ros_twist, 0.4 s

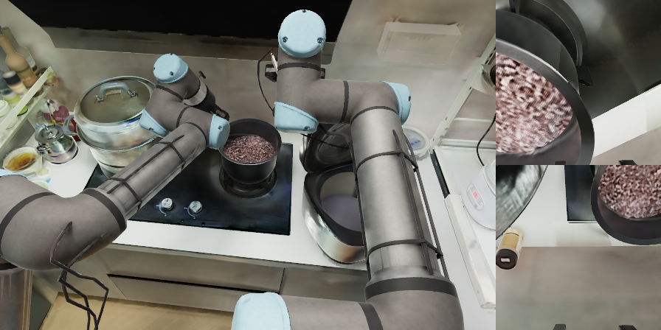R 686 -222 418, 64 -9 -77, 14 99 0, 38. L 794 -19 200, 38 -33 -86, 65 76 0, 38. Camera -15 -100 929, 64 -1 -77, -1 -100 0

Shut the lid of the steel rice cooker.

right_twist: {linear: {x: 0.003, y: -0.057, z: -0.019}, angular: {x: 0.00, y: 0.00, z: 0.25}}
right_gripper: {position: 0.037}
left_twist: {linear: {x: -0.054, y: 0.000, z: 0.027}, angular: {x: 0.00, y: 0.00, z: 0.00}}
left_gripper: {position: 0.037}
